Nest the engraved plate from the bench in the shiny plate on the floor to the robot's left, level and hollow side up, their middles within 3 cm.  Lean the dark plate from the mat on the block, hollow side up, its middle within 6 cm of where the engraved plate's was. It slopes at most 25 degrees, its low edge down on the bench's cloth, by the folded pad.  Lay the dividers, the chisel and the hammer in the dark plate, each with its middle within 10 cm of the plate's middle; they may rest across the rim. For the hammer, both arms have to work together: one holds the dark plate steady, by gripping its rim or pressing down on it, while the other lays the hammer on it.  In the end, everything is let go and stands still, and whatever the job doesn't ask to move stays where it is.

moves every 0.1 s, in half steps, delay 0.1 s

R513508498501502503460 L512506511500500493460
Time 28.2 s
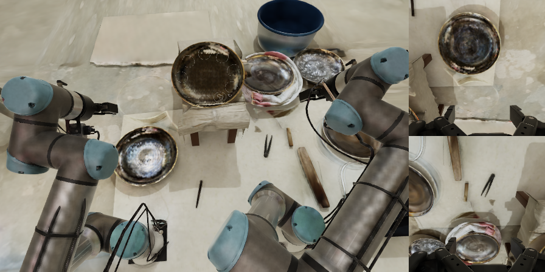C560 R593650374496588547400499493087 L411646362498586552400501495087

R527518497500504507460 L524512523501500487460
R562540492501508514460 L554526554500500468460
R593560487499512522490 L580540581500502452490
R627582483499518530460 L608554608501502434460
R652598481498520536466 L629564629501502422475
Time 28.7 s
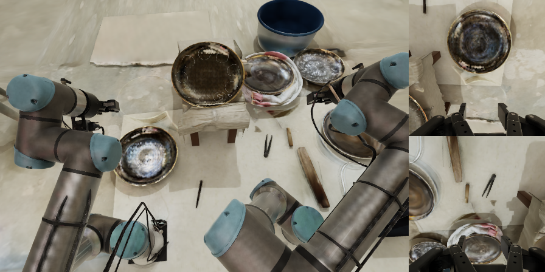C560 R600654373493588547400494496053 L417649367508585552401512495051

R667608478500524539479 L640568643501502413482
R675614476499524541479 L645570648502504409482
R681616475501526542489 L647572649502504409500
R682616473500526544500 L647572649502504409500
R683618474500526544500 L636566636500504415500
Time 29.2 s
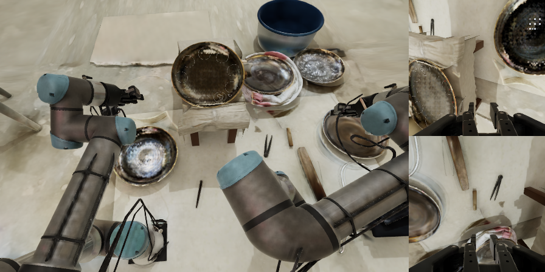C560 R624670370481586548404474508026 L438659389544573552416554496029

R683618474500526544500 L624562625501504422500
R683618474500526544500 L601550597499502437500
R685616475501526542500 L577540574501502450500
R685618475501526542500 L551528548500502468500
R685618475501524542500 L532518528500502479500
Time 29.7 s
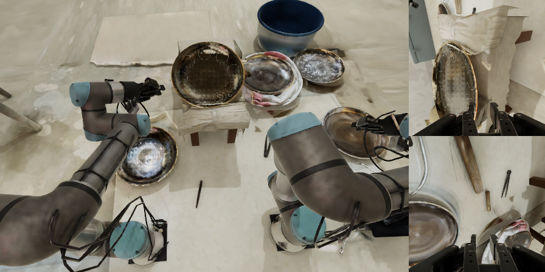C560 R652687367469580551414453520026 L455667407569551552442581498029

R685618475501524542500 L517510514499502490500
R685618475499524541500 L510506506
R685620475498526543500 L505502503
R685620475498526543500
R685620475500526544500
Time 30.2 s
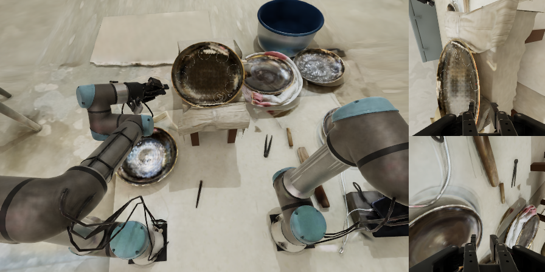C560 R679705363459572556429436530026 L458669409572547551447585498029

R685620475500526544500
R685620475500526544500
R684620477498526543500
R670610478500524539500
R653600479501522535500
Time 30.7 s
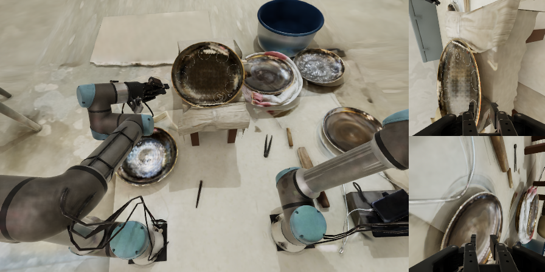C560 R707722360451562561450423539026 L458669409572546551447585498029

R623580483500516528500
R595564488499512522500
R562542492500508516500
R538526494499506509500
R521514496500504504500
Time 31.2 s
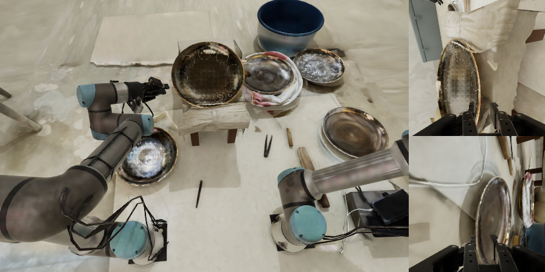C560 R725734358448555565464417542026 L458669409572547551447585498029

R511508497
R505504499
hold
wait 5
R490510510
R479522520
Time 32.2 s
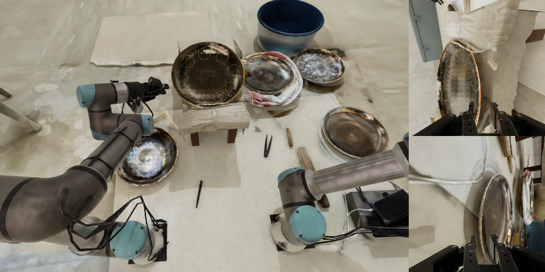C560 R727735357449555566466416543026 L458669409572547551447585498029

R460542542
R445556560
R443554564 L514510508501500498500
R446546561 L528518516
R453534554 L552534530503500495500
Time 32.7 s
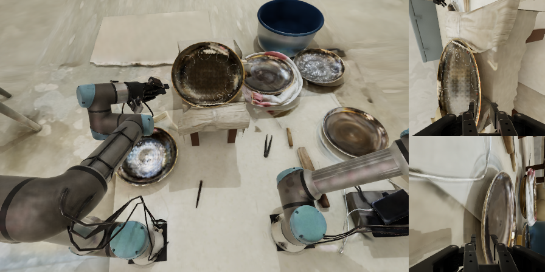C560 R721741363449555566467416543026 L458669409572546551447585498029

R460524549 L573548542505502496500
R463518544 L576548544505502496500
R467514541 L571546541
R469512538 L558536536
R473510535 L547528531
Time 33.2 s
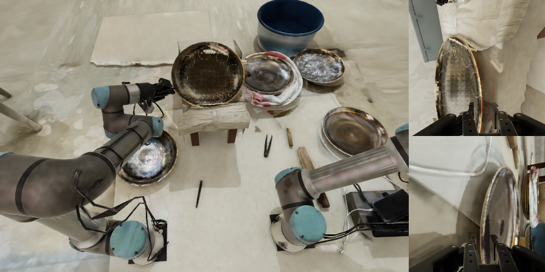C560 R716746370449555566467416543026 L468675415573544552449586500029

R478506526500500500474 L533520523501500498470
R485504519500498500474 L523514516500500500470
R490500513500498500474 L515508511500500500470
R493498508 L509504505
R494498506500500500486 L505502503500500500487
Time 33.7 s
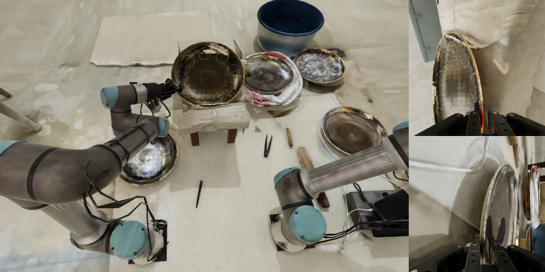C560 R713747373449555566466416543013 L472678418574543552449586500013

R496498502500500500492 L502502504500500500493
R496498502500500500492 L502502504500500500493
R499498502500500500492 L502502504500500500493
L502502501
hold
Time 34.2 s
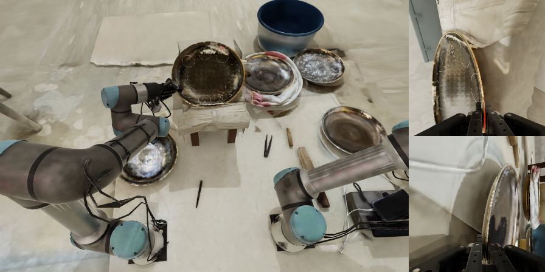C560 R712747374448555566466416543007 L473678418574543552449586501007

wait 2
R500486500 L502490501
R500472500 L502476501
R500448500 L502448501
R500426500 L502422501
R500398500 L500388500
R498374499 L498366499
R481360505502498501490 L480364491497498501492
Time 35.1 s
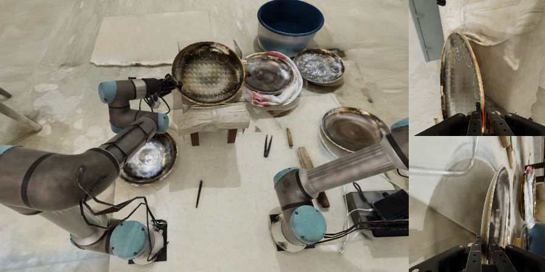C560 R712739374448555566466416543010 L473670418574544552449586500009

R462350510503494499489 L462370483496498502490
R425352522505490499489 L420392466490496506489
R397358531507486500489 L387412451486494508489
R372362537508484498490 L354428437481492512489
R356368542510482499490 L332438427479490513490
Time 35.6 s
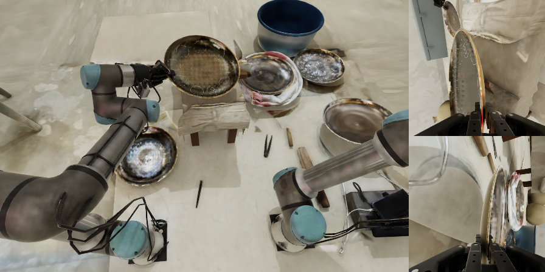C560 R707719376447554565465416541011 L467655416572547551448585497011

R348368544510480499490 L318442419476490514490
R342370545510480499490 L311444415475490516490
R340370546510480499490 L306444412473490515490
R340370546510480499490 L307446410473490515490
R340370546510480499490 L305448411473490515490
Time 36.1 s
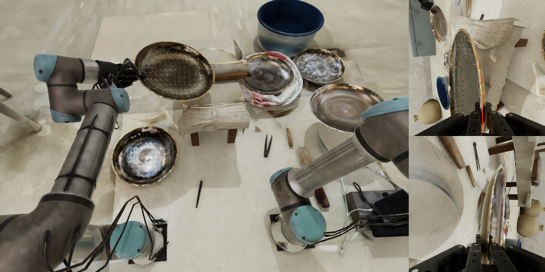C560 R683697383440551562460414532011 L438646404565560547441579482011

R340370546510480499490 L305450411475492516490
R338372545510478499490 L313472420476502514490
R338372545510478499490 L320490429477512512490
R335378546510478499490 L343532451480530507490
R332382547510478499490 L365564471480546502490
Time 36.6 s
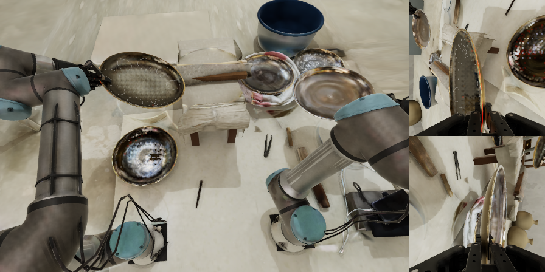C560 R659677390434548558457413523011 L409642392559571539435570471011

R327390548510478499490 L397604498486564496490
R323400551510478499490 L423634518487578490490
R317412554510478499490 L448662530491588483490
R312422554510478499490 L464682535493592480490
R307438555510478499490 L478696522495586476490
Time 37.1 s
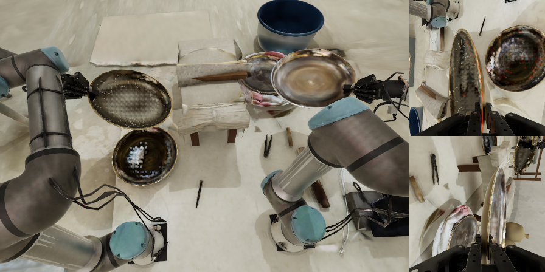C560 R633661398428546552454412514011 L394658392568572512429569488011

R304448556510478499490 L486704508495580472490
R301464556510478499490 L495706485496568470490
R300474558510480499490 L498706467496558467490
R299488557510480499490 L502694448496544467490
R299498557510480499490 L506686434493532468490
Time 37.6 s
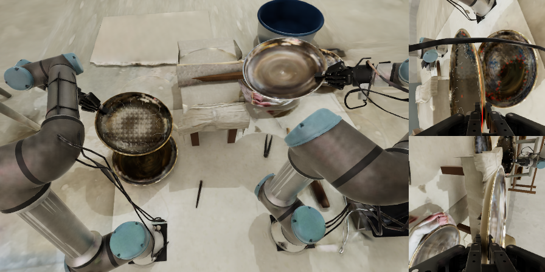C560 R604653407423544546452412504011 L391688392576562481439578513011

R299508557510480499490 L508662431494522471490
R299514557510478499490 L507640432494516474490
R298518559510478499490 L504608445496510479490
R296520558510478499490 L504582456496508484490
R304518556510480499490 L503554471497504489490
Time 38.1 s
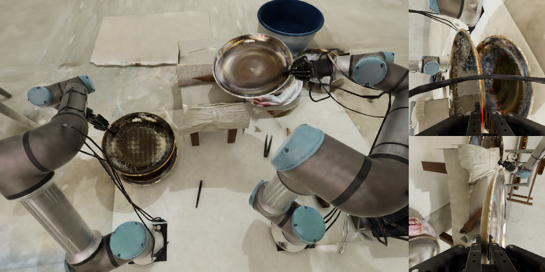C560 R573654415419543540451413494011 L392712383581550469453587517011

R312520554507482500490 L501532482499502495490
R335518546507484500490 L500518488
R356516542507486500490 L499508495
R387514532504488500490 L499504497
R414512525504492500490
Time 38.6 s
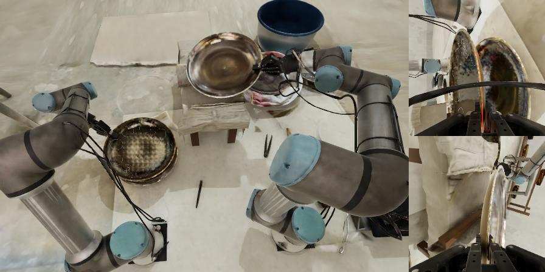C560 R547657423416542534451414486011 L393717380582547468456588517011

R444508516502494501490
R466506511
R483504506
R491504504
R496504502
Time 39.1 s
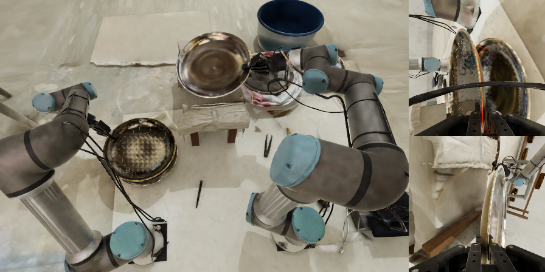C560 R539657425415542532452414484011 L393717380582547468456588517011

R498502503
hold
hold
hold
hold
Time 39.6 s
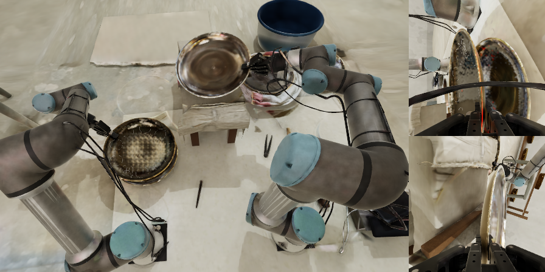C560 R538658426415541532452414483011 L393717380582547468456588517011

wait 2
R496512500
R491524499498498499490
R485546498498496499490 L500514500
R478566499497494498490 L500528500
R480570498497494498490 L501556498
R485568498497494498490 L500580496
R489564498 L500586496501498498490
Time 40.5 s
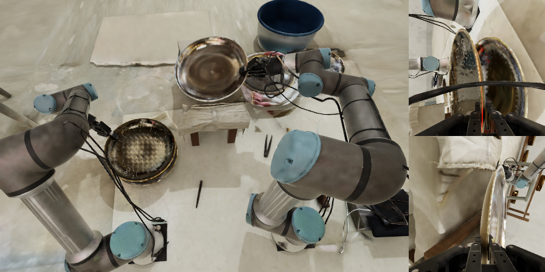C560 R536663426414542530452414483011 L393719380582547468456588517011

R494558499 L500582496
R497552498 L501568498
R498548496 L501552498
R499538497500500500517 L501536498500500500514
R499528497500500500518 L499524497500500500513
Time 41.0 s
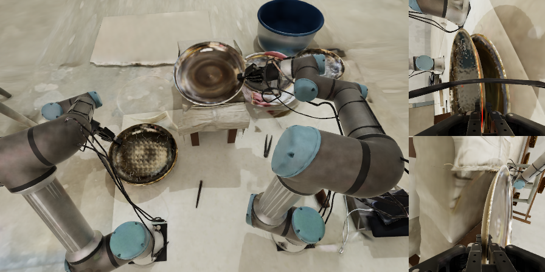C560 R535671426414542528452414483009 L393730380583547469456588517011

R499520497500500500518 L499516497500500500513
R499512497500500500518 L499510497498500499513
R501510498498500499511 L498506499
R501508498 L499504497
R501506498
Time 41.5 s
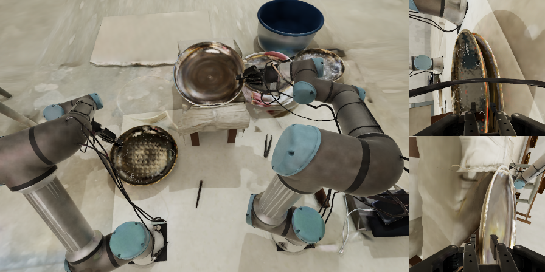C560 R535674426414542529452414483027 L393733380583547469457588517024

R501506498
R499504497
hold
hold
hold
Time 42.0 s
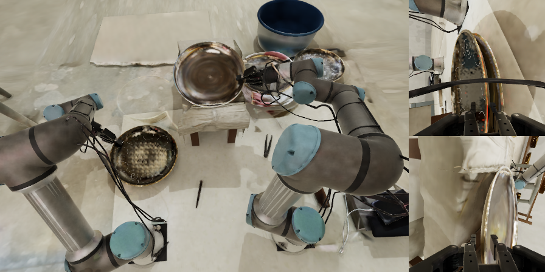C560 R535675426414543528452414483026 L393733380583546468457589517024

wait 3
R515492497 L499500502504500509500
R530488492 L496498502506500517500
R556478484 L490496506512500535500
R577468478 L486492508519502548500
R589452473 L483494509523502560500
R597436468 L481494510527502566500
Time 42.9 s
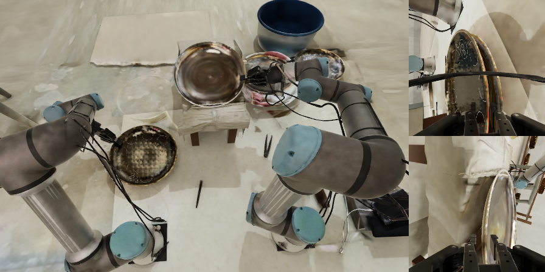C560 R540673424414543528452414484026 L391734380576557470447582520024

R590454460498502492519 L478498510528500572500
R581474452493504484519 L477500512528500572500
R570526434486508469519 L471500514529498570500
R563572419478512455519 L468500516528498567500
R561614401471516442507 L453482521524498558500
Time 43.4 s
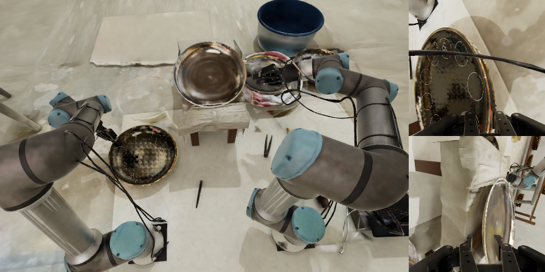C560 R552669417417549528447417487042 L388734381551584479422555531024

R561644390467520433500 L441466526521500551500
R563660382464522426500 L439442525515500538500
R565668376463522423500 L442422524511500529500
R566672374462522422500 L478426506509498521510
R566672374462522422500 L513436489507498516510
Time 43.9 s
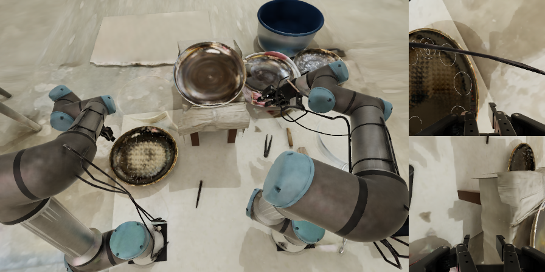C560 R560687402438575524424436504046 L381730384529595488412532534024

R566670374462522422500 L568460458505496515510
R566668374464522422500 L614480434505494512509
R560654384467520428500 L651496414505492512500
R555638393469518434500 L674504402505492512500
R544610415477514448500 L686510393505492512500
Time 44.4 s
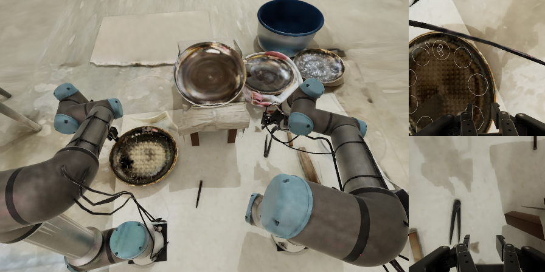C560 R570716382479597509406477524046 L391722378521597492408523533034

R533584434482510460500 L693512389505492512500
R522556457488506472500 L695514386504492514500
R514534476493504484500 L696514384504490514500
R508518486496502491500 L696516384504490514500
R506508494 L696516384505490512500
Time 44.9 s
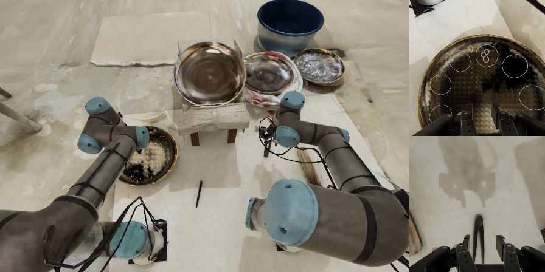C560 R575728372499600501405498530046 L420724362515599494406516529034

R504504498 L696516384505490512500
L696516384505492512500
L696516384505492512500
L696514384505492512500
L696514384505492512500
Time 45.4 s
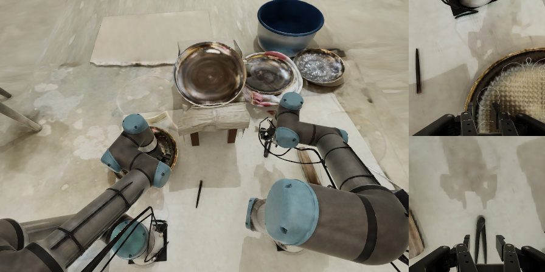C560 R575728371500600500405500530046 L447726347509600496404510525034

L696514384505490512500
L680514391505492512500
L665512401503492511500
L632510419504494509500
L603508437503496506500
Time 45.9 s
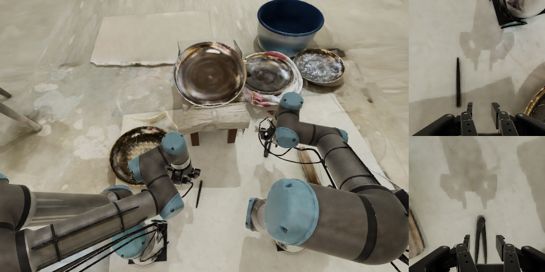C560 R575728372500600500405500530046 L476728331503600499402503521034

L570504459
L544502475
L524500486
L513500494
L506500497
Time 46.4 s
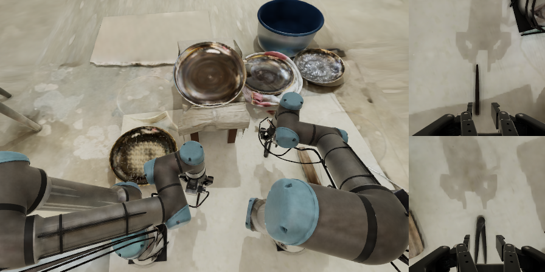C560 R575728372500600500405500530046 L488729323500600500402500519034

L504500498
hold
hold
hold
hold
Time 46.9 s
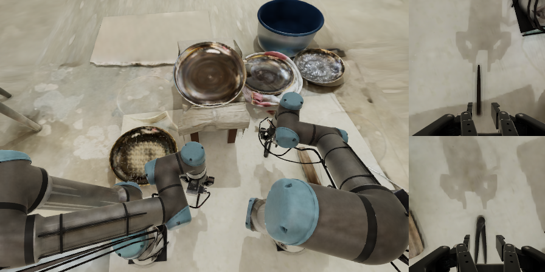C560 R575728372500600500405500530046 L489729323500600500402500519034

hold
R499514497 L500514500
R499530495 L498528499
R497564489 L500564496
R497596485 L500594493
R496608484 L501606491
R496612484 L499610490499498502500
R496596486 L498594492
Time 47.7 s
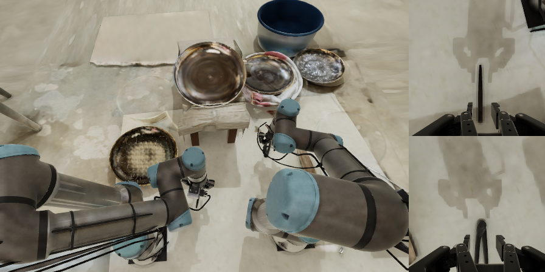C560 R575738370500600500405500530046 L489738322500600500402500519034

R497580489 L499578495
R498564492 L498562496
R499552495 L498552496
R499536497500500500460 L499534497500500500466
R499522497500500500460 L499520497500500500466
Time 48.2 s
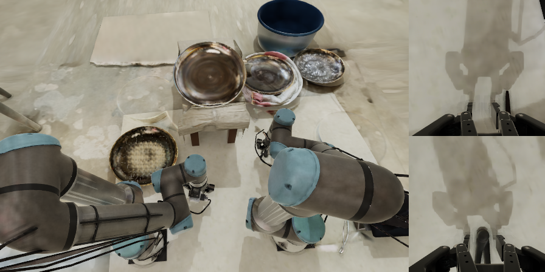C560 R575749369500600500405500530046 L489749321500600500402500519034

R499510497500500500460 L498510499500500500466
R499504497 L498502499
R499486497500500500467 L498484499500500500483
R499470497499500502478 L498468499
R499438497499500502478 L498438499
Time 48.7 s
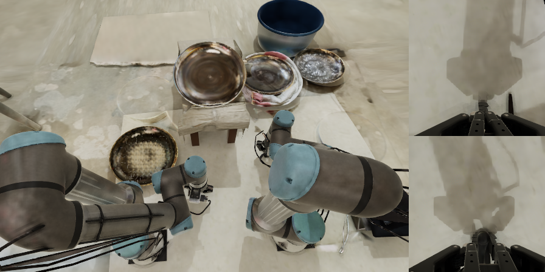C560 R575751369500600500405500530022 L489751321500600500402500519000

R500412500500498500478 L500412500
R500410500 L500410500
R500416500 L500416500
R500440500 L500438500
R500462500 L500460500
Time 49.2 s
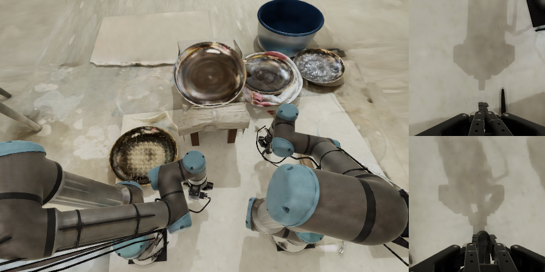C560 R575740369500600500405500530022 L489740321500600500402500519000

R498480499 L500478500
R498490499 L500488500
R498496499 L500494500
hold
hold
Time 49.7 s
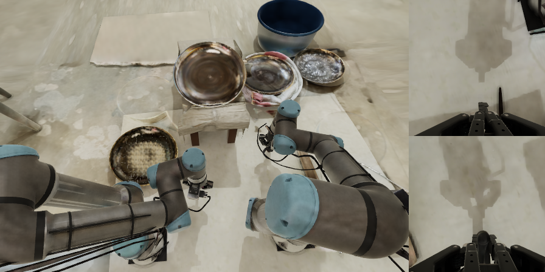C560 R575736369500600500404500530022 L489736321500600500402500519000

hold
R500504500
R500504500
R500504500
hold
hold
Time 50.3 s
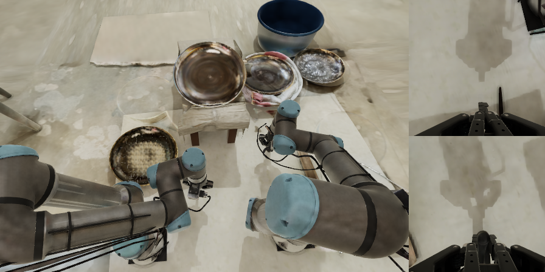C560 R575736369500600501404500529022 L489736321500600500402500519000

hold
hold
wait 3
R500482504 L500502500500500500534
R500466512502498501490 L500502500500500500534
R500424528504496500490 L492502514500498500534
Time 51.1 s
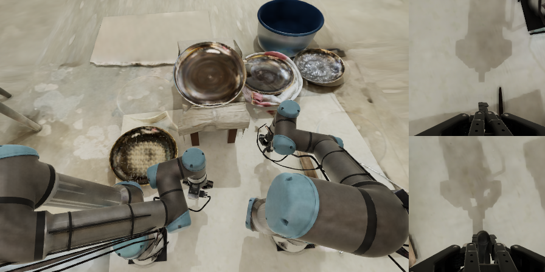C560 R575736369500600500404500529022 L489736321500600500402500519000

R498388543507492500490 L483502525500498500533
R497350558510488499490 L463506552500494500517
R494322566511486497490 L446508577500492500500
R493304572514484496490 L443520583500492500500
R494294575514484496490 L444532581500492500500
